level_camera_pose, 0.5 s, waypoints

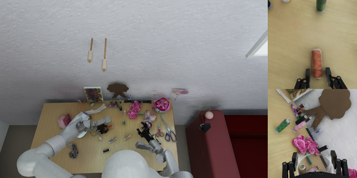R 39 1195 338, -55 19 81, 41 -78 47, 66. L -229 1294 356, 46 87 19, 38 0 -92, 32. Camera 1314, -1 88 48, 100 1 0
R510799335445519581541422547066 L443823339546587519538500408032

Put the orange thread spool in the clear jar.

R510799334444521580541423548044 L443822340546587519538500408000
